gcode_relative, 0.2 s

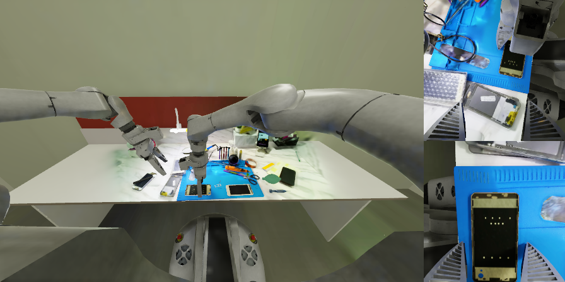R 227 93 25, 0 0 -100, 100 2 0, 86. L 245 274 167, 10 -37 -92, -97 -26 -1, 91. Base. Camera -236 25 592, 87 1 -49, 1 -100 0

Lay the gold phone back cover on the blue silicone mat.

T1 G91 G1 X0.6 Y-0.5 Z0.1 A0.0 B0.0 C0.0 S88.3
T2 G91 G1 X0.0 Y0.0 Z0.0 A0.0 B0.0 C0.0 S92.3
